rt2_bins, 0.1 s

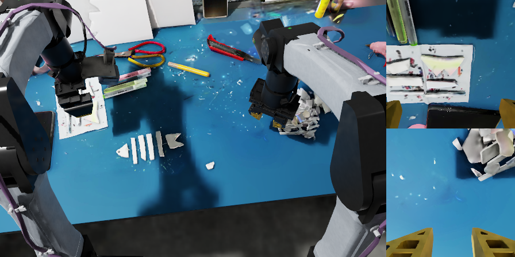R 337 -151 82, -5 -1 -100, -47 -88 3, 29. L 384 281 113, -1 1 -100, -96 -29 1, 82. Camera 0 -5 719, 44 4 -90, 2 -100 -3

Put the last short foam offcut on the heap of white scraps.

0 122 138 128 128 128 116 172 128 128 128 128 128 128 31
